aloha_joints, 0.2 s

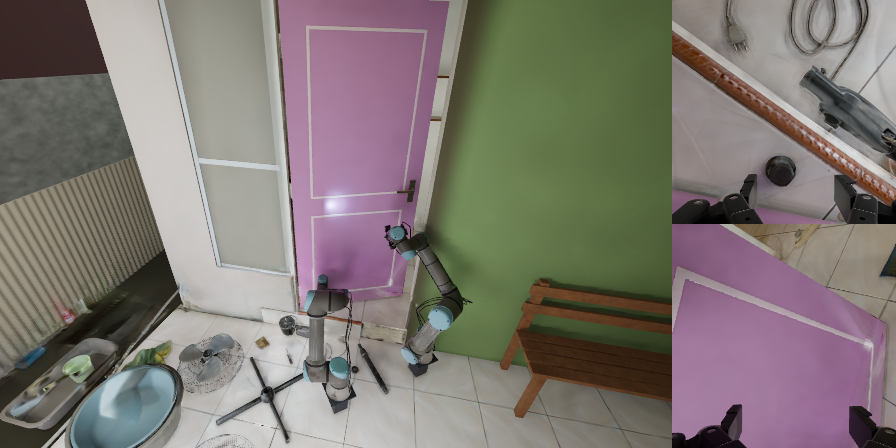R joints 111 -106 62 -87 -125 -72, 366 -184 920, 71 -34 -62, -66 1 -75, 88. L joints 65 -68 105 -135 -87 -25, 609 181 242, 14 0 -99, 0 100 0, 66. Camera -954 787 1932, 79 -36 -50, -40 -91 2
[1.129, -1.179, 1.834, -2.348, -1.517, -0.439, 0.75, 1.940, -1.851, 1.088, -1.522, -2.180, -1.264, 1.00]

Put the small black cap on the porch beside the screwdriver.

[1.119, -1.153, 1.826, -2.367, -1.515, -0.448, 0.75, 1.940, -1.851, 1.088, -1.522, -2.180, -1.264, 1.00]
